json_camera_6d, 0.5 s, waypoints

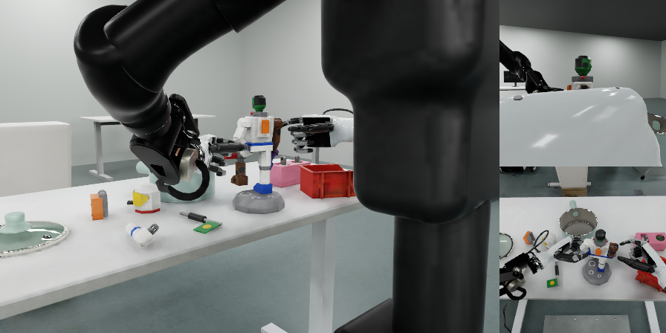R 81 -88 909, -84 -26 -47, -45 -16 88, 44, tips -68 127 182, -65 184 195, -65 125 142, -84 131 131, -103 137 119. L -12 -46 866, 85 -26 45, -50 -15 85, 19, tips 38 115 195, 42 169 209, 45 124 155, 66 127 146, 87 134 139. Camera 254, 0 -98 -18
{"right": {"position": [0.081, -0.088, 0.909], "rotation": [0.305, -0.952, -0.019, -0.446, -0.160, 0.881], "gripper": 0.044, "thumb": [-0.068, 0.127, 0.182], "index": [-0.065, 0.184, 0.195], "middle": [-0.065, 0.125, 0.142], "ring": [-0.084, 0.131, 0.131], "little": [-0.103, 0.137, 0.119]}, "left": {"position": [-0.012, -0.046, 0.866], "rotation": [0.148, 0.954, 0.259, -0.499, -0.154, 0.853], "gripper": 0.019, "thumb": [0.038, 0.115, 0.195], "index": [0.042, 0.169, 0.209], "middle": [0.045, 0.124, 0.155], "ring": [0.066, 0.127, 0.146], "little": [0.087, 0.134, 0.139]}}

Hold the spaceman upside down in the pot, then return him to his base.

{"right": {"position": [0.081, -0.088, 0.909], "rotation": [0.306, -0.952, -0.019, -0.444, -0.161, 0.881], "gripper": 0.049, "thumb": [-0.068, 0.128, 0.182], "index": [-0.065, 0.184, 0.195], "middle": [-0.065, 0.125, 0.142], "ring": [-0.084, 0.131, 0.131], "little": [-0.103, 0.137, 0.119]}, "left": {"position": [-0.012, -0.043, 0.866], "rotation": [0.148, 0.954, 0.260, -0.500, -0.154, 0.852], "gripper": 0.000, "thumb": [0.038, 0.116, 0.195], "index": [0.042, 0.169, 0.209], "middle": [0.045, 0.124, 0.155], "ring": [0.066, 0.127, 0.146], "little": [0.087, 0.134, 0.139]}}
